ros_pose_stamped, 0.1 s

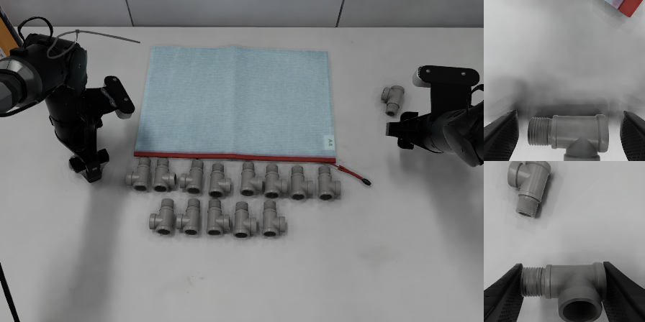R 432 -289 57, 51 -6 -85, -8 -100 2, 53. L 396 263 16, -13 10 -99, -85 -52 6, 75. Camera 38 -5 703, 46 1 -89, 2 -100 0
right_pose: {position: {x: 0.4316, y: -0.2885, z: 0.0570}, orientation: {x: 0.962, y: -0.038, z: 0.268, w: 0.022}}
right_gripper: {position: 0.0534}
left_pose: {position: {x: 0.3956, y: 0.2626, z: 0.0163}, orientation: {x: -0.867, y: 0.491, z: 0.080, w: 0.013}}
left_gripper: {position: 0.0752}

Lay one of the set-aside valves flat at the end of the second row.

right_pose: {position: {x: 0.4377, y: -0.2862, z: 0.0477}, orientation: {x: 0.955, y: 0.019, z: 0.295, w: 0.000}}
right_gripper: {position: 0.0127}
left_pose: {position: {x: 0.3933, y: 0.2653, z: 0.0115}, orientation: {x: -0.868, y: 0.489, z: 0.079, w: 0.012}}
left_gripper: {position: 0.0717}
